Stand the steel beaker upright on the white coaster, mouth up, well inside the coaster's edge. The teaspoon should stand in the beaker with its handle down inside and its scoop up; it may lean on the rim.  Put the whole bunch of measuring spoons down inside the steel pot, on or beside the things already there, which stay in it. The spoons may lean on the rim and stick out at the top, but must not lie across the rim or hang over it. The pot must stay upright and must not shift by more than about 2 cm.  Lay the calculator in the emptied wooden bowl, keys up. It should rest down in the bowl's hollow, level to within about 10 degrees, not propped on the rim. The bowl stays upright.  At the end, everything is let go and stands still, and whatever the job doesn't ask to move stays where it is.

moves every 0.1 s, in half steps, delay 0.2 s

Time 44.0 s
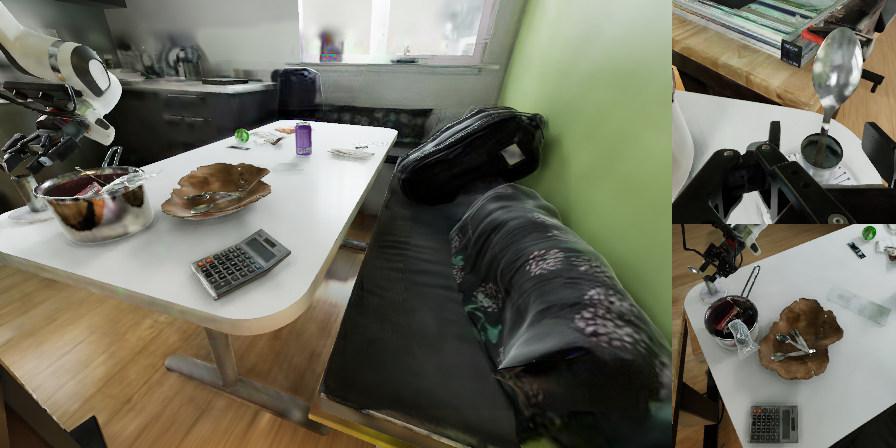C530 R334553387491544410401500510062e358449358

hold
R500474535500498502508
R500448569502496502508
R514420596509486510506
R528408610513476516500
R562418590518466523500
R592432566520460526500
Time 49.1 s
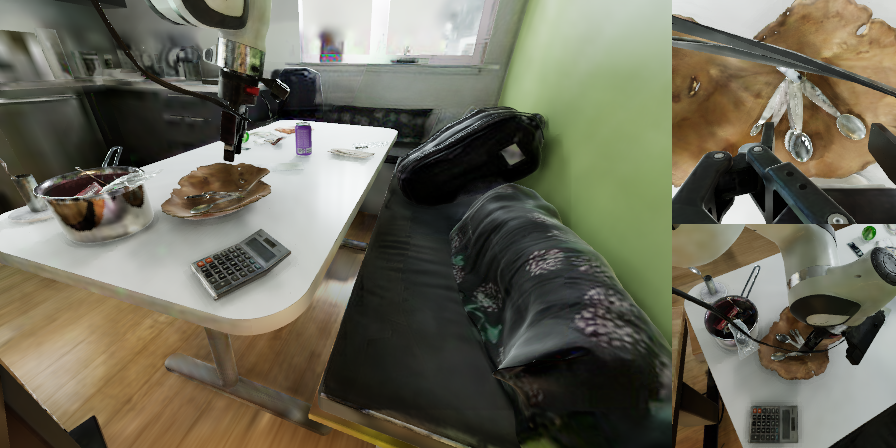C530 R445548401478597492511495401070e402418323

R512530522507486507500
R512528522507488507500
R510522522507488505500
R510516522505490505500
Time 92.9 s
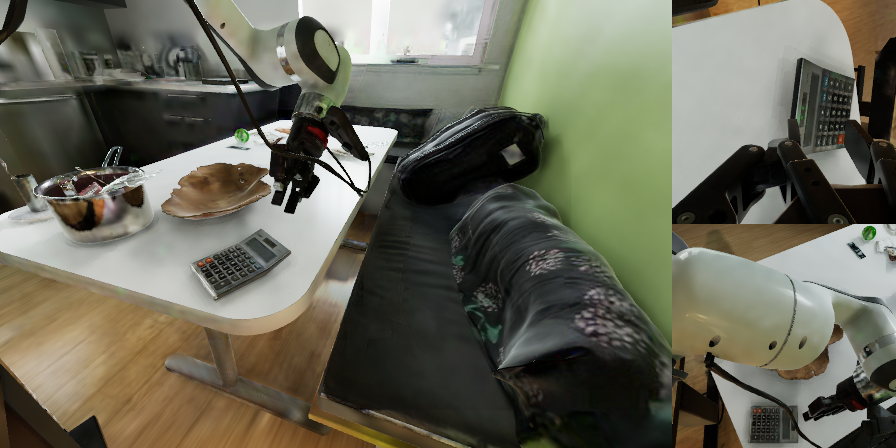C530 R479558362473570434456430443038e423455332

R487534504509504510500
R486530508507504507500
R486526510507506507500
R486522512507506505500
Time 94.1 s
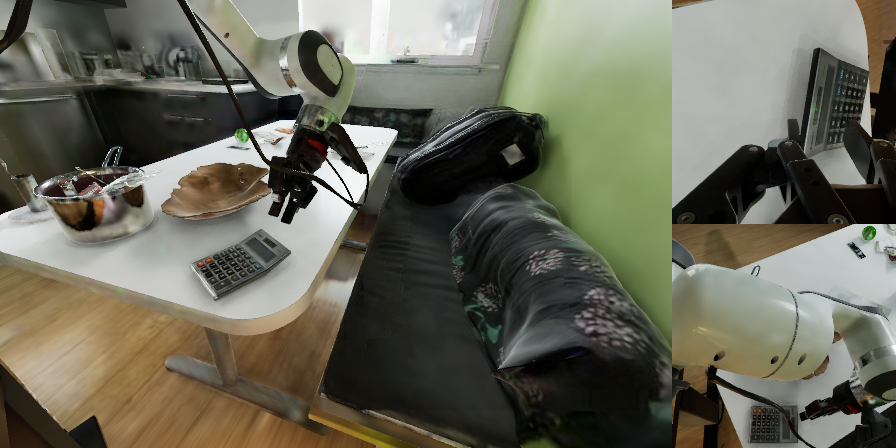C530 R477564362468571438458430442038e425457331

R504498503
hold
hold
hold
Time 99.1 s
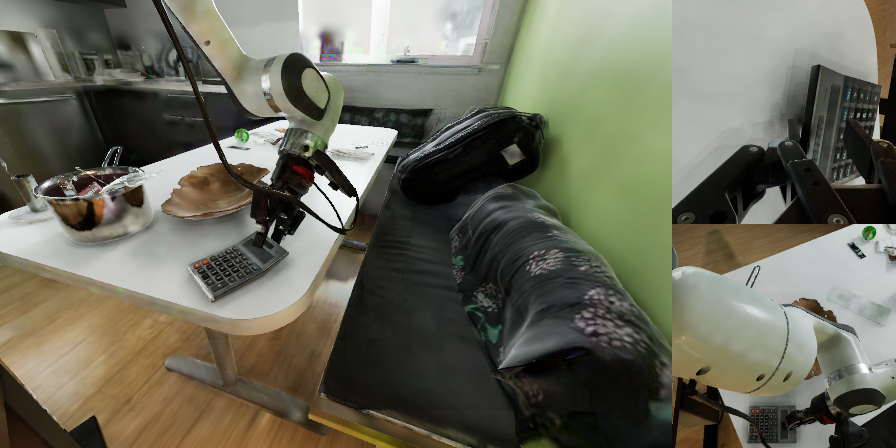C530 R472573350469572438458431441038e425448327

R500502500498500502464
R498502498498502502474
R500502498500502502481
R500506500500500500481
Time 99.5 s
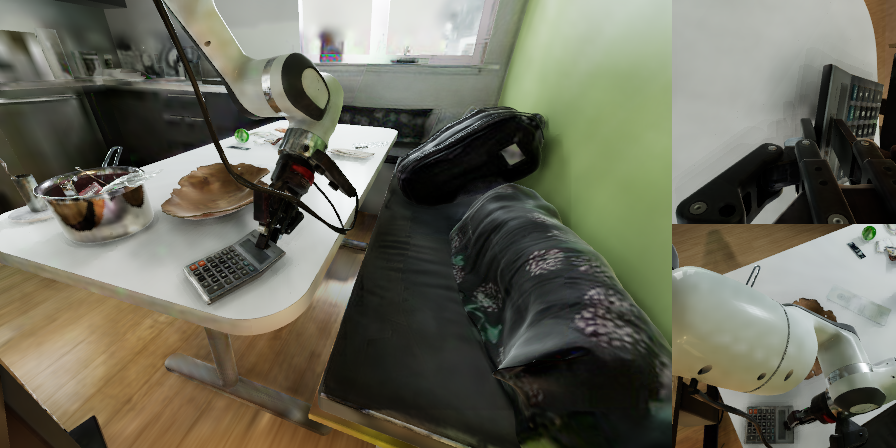C530 R472572350469571437458430442019e425449327

R500508500502500500482
R500506500
R500506500
R500506500
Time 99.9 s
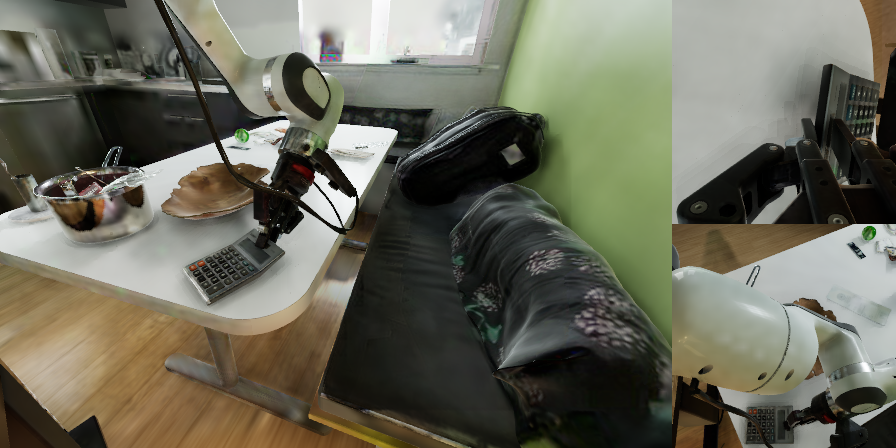C530 R471572350469571437458430442018e425449327

R500506500
R500506500
R500506502
R500506502
R500506502
R500506502
R500506502
R500506502
R500506502
R498490498
R497472495
R495450491
R494426487
R489398482
R483376479502496500490
R466362496502486502485
R449354516500476502488
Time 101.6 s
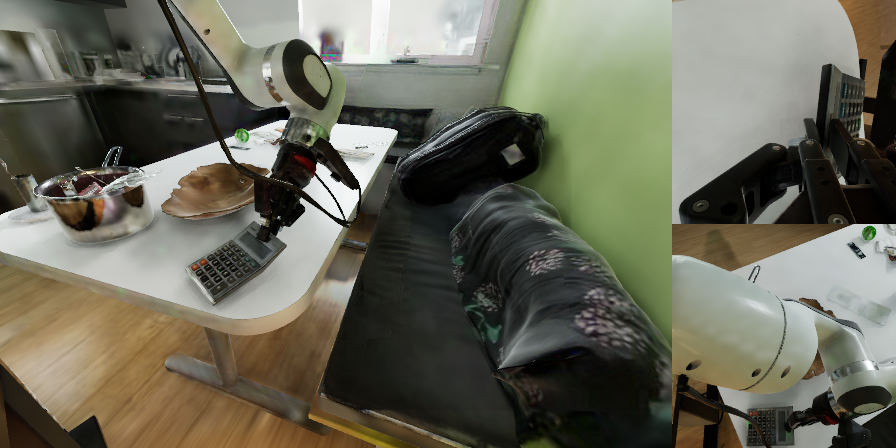C530 R473566349469571437458430442014e424445326

R434374540498470502490
R430396553496466499492
R432416555494464499493
R436434556492464501493
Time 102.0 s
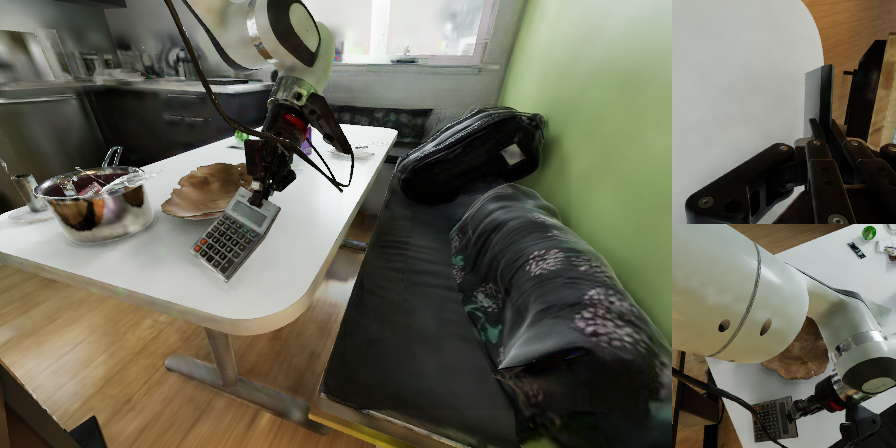C530 R469551354475572435463431437008e418435325

R442442555492464501493
R448446556492464501493
R451450561494464499493
R454450567494464499493
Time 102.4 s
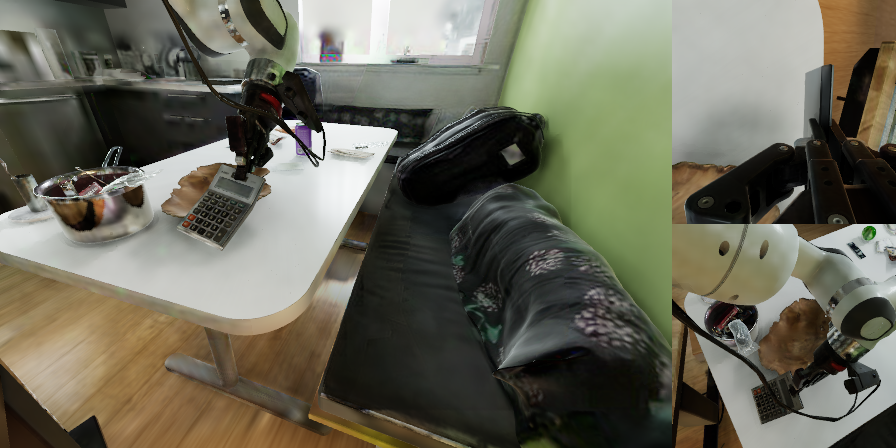C530 R460545366487571431475430433008e412432330

R458452568494464499493
R459456572492464499493
R459462574492464501493
R461468576492466501493
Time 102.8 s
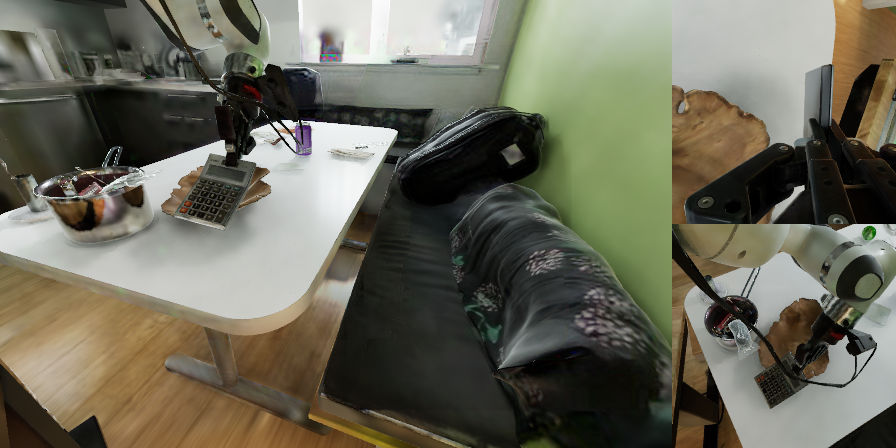C530 R452542377500571429487430430008e406432334

R460474578492466501493
R462476579492466499493
R462476581492466499493
R462478583492468499493
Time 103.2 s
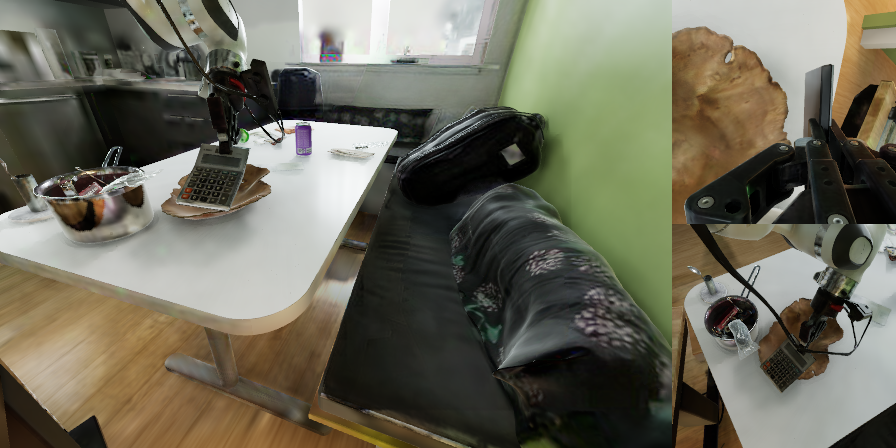C530 R446541390513570429500429430008e401434340

R461480585494470501493
R464482581494472501493
R467488575494476501493
R472492566494480499493
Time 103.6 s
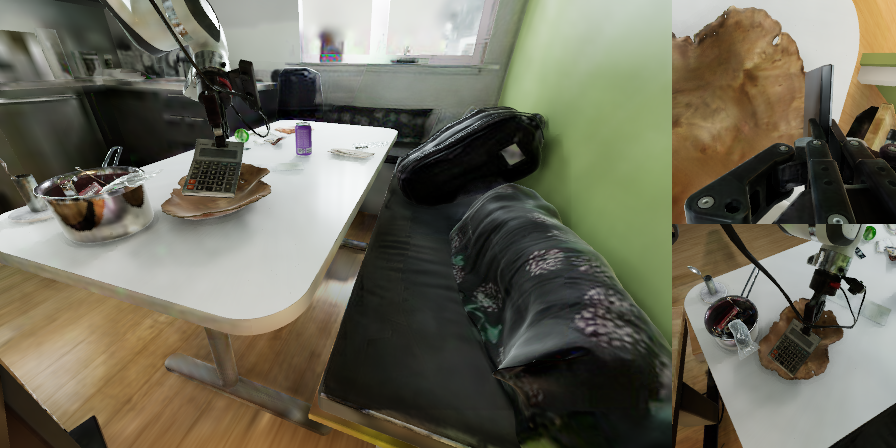C530 R439541403525569432511428431008e396439346

R476494557494484499493
R482492546494488499493
R491498529494490499493
R497500516494494499493
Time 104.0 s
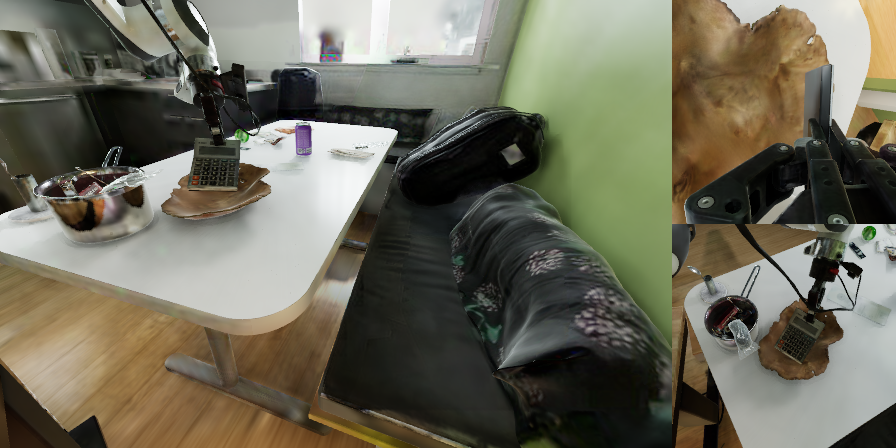C530 R434543413532568434519428434008e392446351

R503502507496496499493
R504498501
R504496501496496499493
R504496503
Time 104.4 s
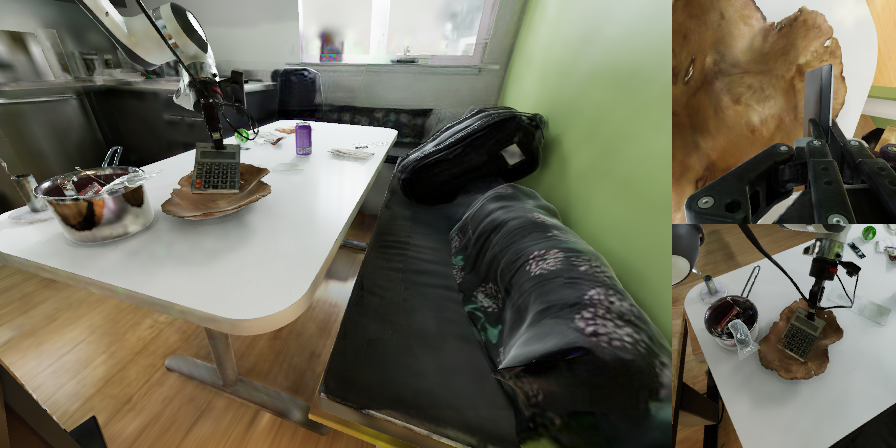C530 R433546415534568435521427435008e391450354

R503496505
R501496506
R501490506
R501486508
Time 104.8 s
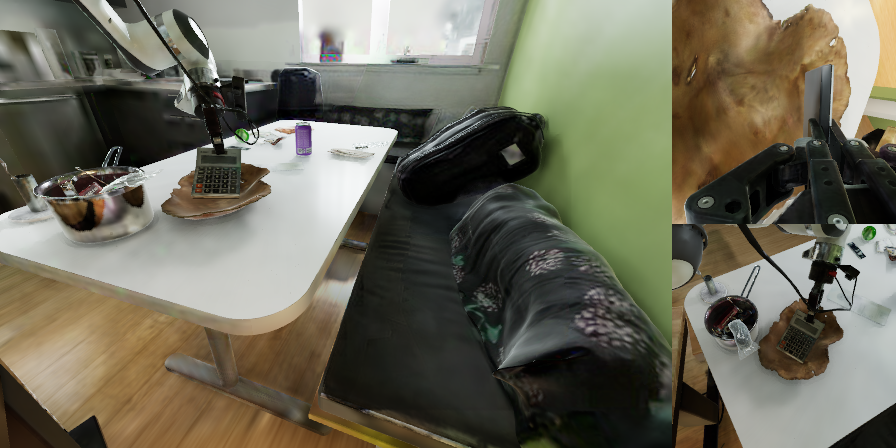C530 R433549415534567434521426436008e391452354

R503482509
R503480509
R503480507
R503480507
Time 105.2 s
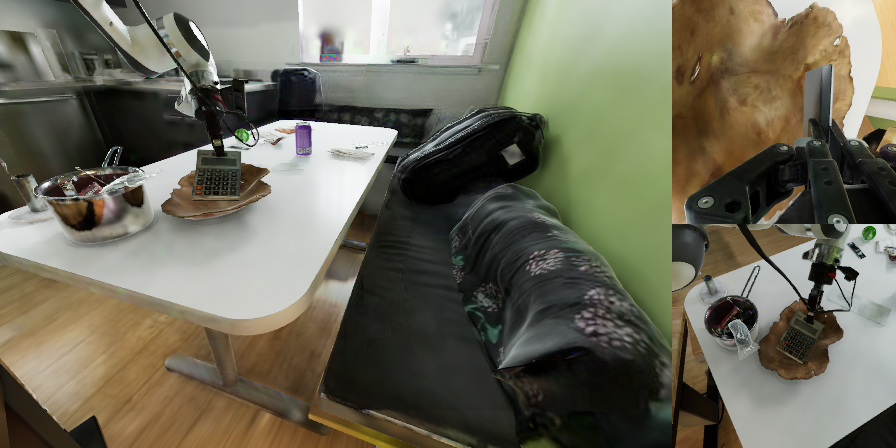C530 R433550415534567434522426436008e391453354

R501482504
R500484500
R499488496
R499490494
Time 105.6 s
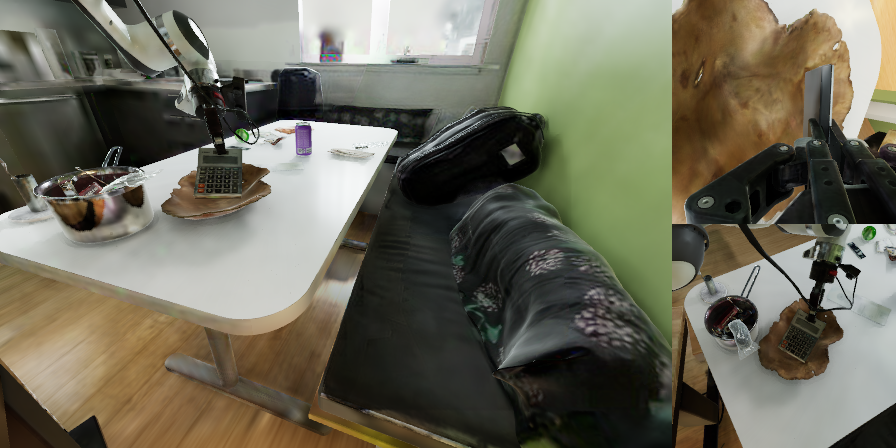C530 R433549416535567435522426436008e391453355

R499490492
R499492494
R499492496
R499496496
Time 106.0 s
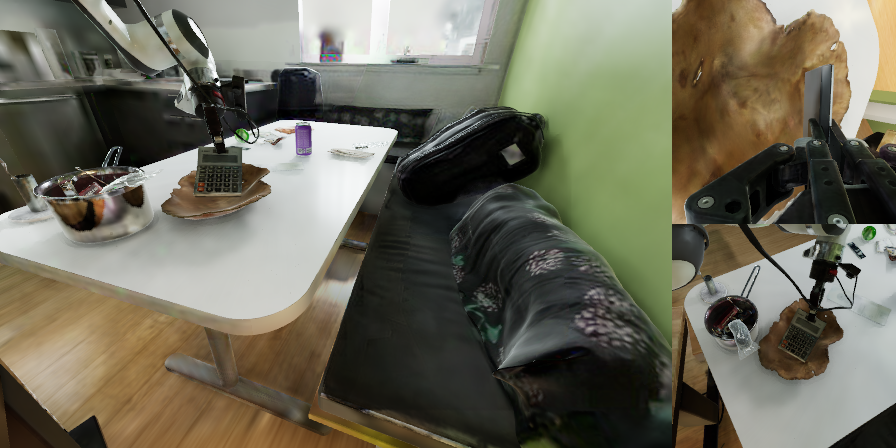C530 R433548416535567434522426436008e391453355

hold
hold
R499502496
hold
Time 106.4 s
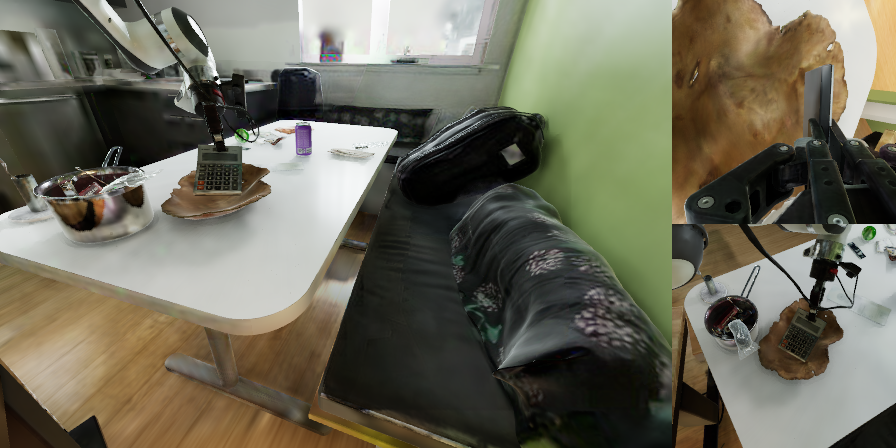C530 R433547416535567434522426436008e391452354

hold
hold
hold
hold
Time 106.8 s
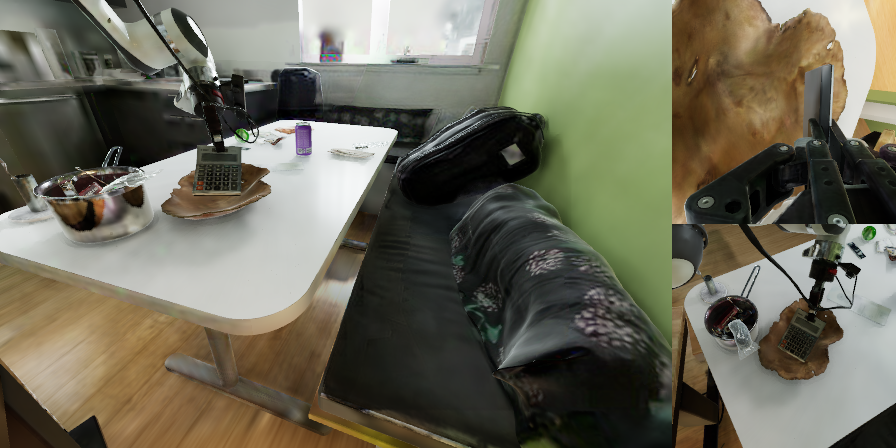C530 R433547416535566434522426437008e391452354

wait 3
R499514506496500497493
R497522508494502497493
R494524509492502497493
R494530513490502496493
R493532515490504496493
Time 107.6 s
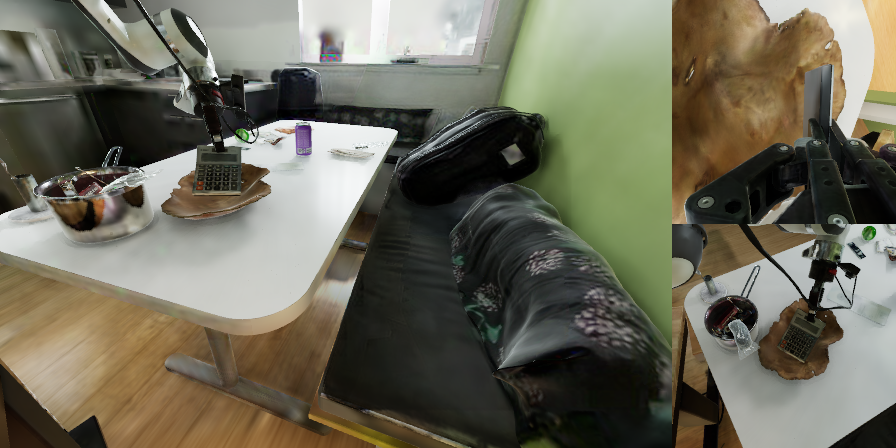C530 R433548415536566433522425438008e390452355

R495530517490504496493
R497530516492504497493
R500530514494502499493
R502530513494502499493
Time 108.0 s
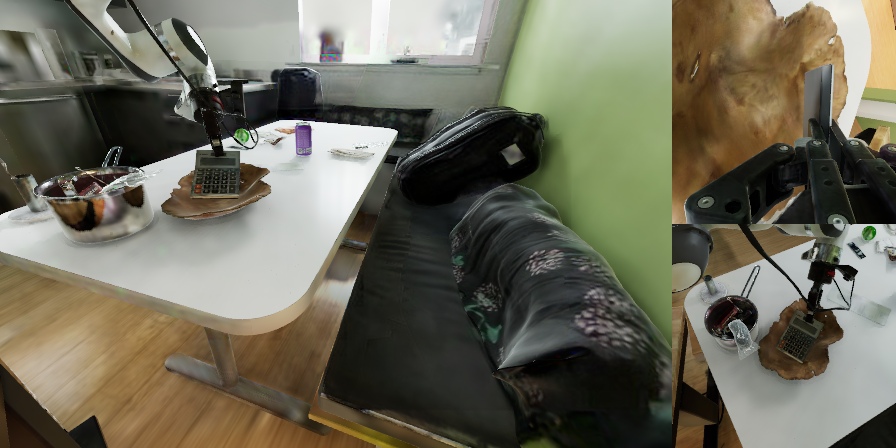C530 R432550415536562431520422440008e389458357

R502526511
R502520511
R502514511
R501510508
